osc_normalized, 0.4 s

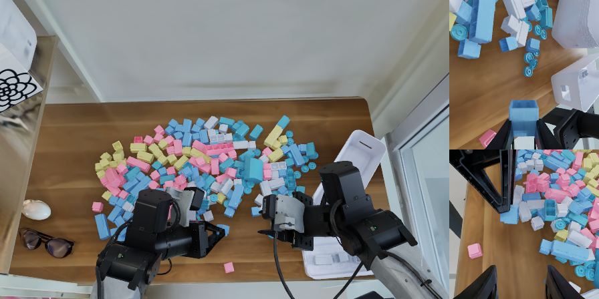R 199 -47 163, 16 79 -60, 99 -15 6, 36. L 194 54 122, 21 -73 -65, -22 -69 69, 18. Camera 58 39 865, 40 -2 -92, -7 -100 -1

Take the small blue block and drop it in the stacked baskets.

[0.005, 0.050, -0.034, 0.019, -0.001, 0.005, 0.26, 0.005, -0.069, 0.022, -0.089, 0.052, 0.071, 0.90]
